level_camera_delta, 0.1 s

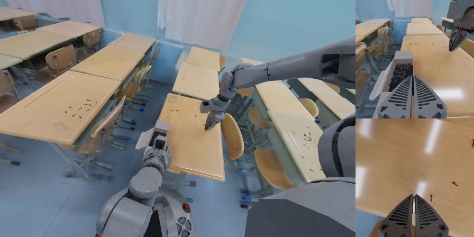R 281 588 503, 0 100 0, -12 0 99, 5. L 23 558 344, 14 60 79, 98 0 -18, 2. Base. Head -18 48. Camera 613, 12 72 69, 99 -17 0

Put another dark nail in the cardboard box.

R500494501500500500495 L500500500500500500498 B500500500
